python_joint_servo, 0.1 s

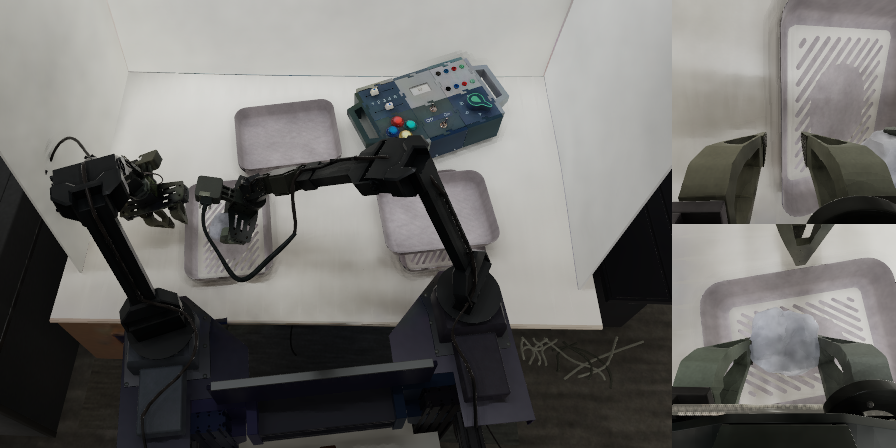R joints 56 30 11 29 23 -47, 257 179 88, 9 52 -85, 98 -18 0, 55. L joints 13 10 41 -25 47 32, 292 288 77, -2 -32 -95, -2 -95 32, 29. Camera -425 15 1233, 50 -6 -86, -12 -99 0
right.servo_j([0.974, 0.518, 0.194, 0.505, 0.403, -0.829])
right.gripper.move(0.055)
left.servo_j([0.231, 0.170, 0.707, -0.445, 0.823, 0.554])
left.gripper.move(0.029)

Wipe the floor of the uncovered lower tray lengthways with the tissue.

right.gripper.move(0.030)
left.servo_j([0.235, 0.173, 0.707, -0.446, 0.822, 0.548])
left.gripper.move(0.030)
